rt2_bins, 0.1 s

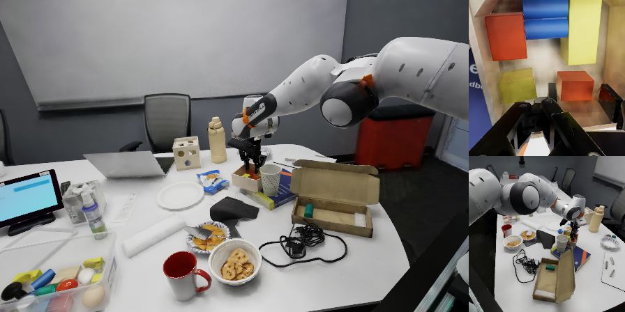R 801 3 88, 12 -1 -99, 95 27 11, 49. Camera 12 591 615, 77 -49 -42, -56 -82 -8

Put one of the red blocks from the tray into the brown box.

0 128 128 125 128 128 128 114
